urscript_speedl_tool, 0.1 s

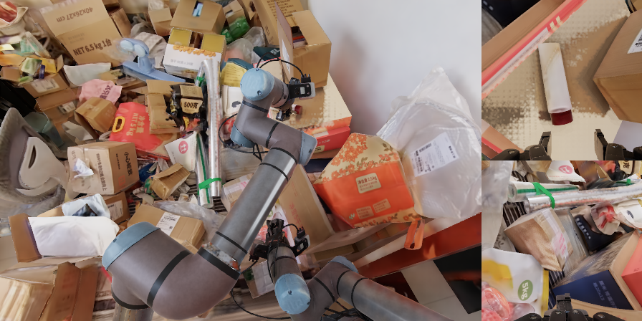R 91 810 283, -6 61 79, 29 -74 60, 0. L 184 562 626, 51 68 52, 35 -72 60, 49. Camera 1095, -2 82 57, 100 2 0

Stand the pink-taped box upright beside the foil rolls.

speedl(in_tool([0.000, 0.000, 0.000, 0.00, 0.00, 0.00]), a=5) # right
rq_move(255) # right
speedl(in_tool([0.000, -0.003, -0.006, 0.00, 0.00, 0.00]), a=5) # left
rq_move(114) # left
